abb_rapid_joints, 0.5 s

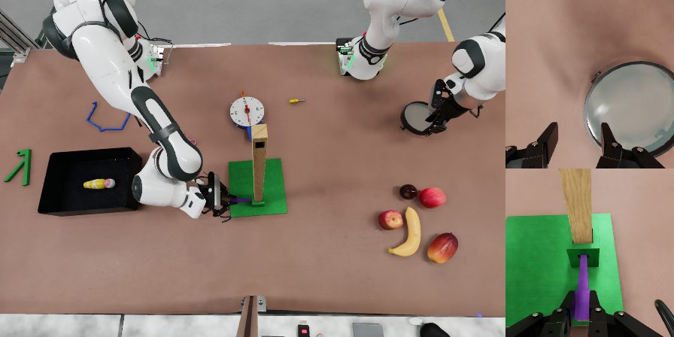R joints 25 52 3 -81 56 135 -108, 634 -64 59, -5 67 -74, 100 8 0, 19. L joints -13 -7 42 -158 12 153 131, 343 705 95, 0 0 -100, -92 38 0, 51. Camera 819 26 939, -33 -2 -94, 0 100 -2
T_ROB_R: MoveAbsJ [24.5,51.5,2.7,-80.8,56.2,134.9,-108.4], vmax, fine, tool0;
T_ROB_R: g_MoveTo 19.3;
T_ROB_L: MoveAbsJ [-12.8,-7.2,41.5,-158.1,11.7,153.4,131.1], vmax, fine, tool0;
T_ROB_L: g_MoveTo 51.0;

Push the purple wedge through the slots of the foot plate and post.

T_ROB_R: MoveAbsJ [25.5,52.5,2.8,-79.3,55.9,135.3,-107.2], vmax, fine, tool0;
T_ROB_R: g_MoveTo 0.0;
T_ROB_L: g_MoveTo 50.5;
